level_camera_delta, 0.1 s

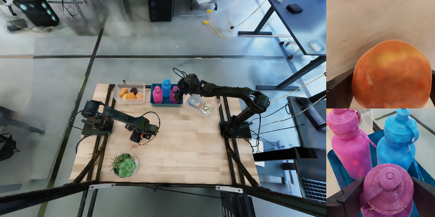R 92 760 494, -67 62 42, 53 0 85, 47. L -176 901 228, -24 97 7, -88 -25 39, 68. Camera 933, 0 91 42, 100 0 0

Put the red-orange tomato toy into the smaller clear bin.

R505493497500500500521 L500500500500500500459
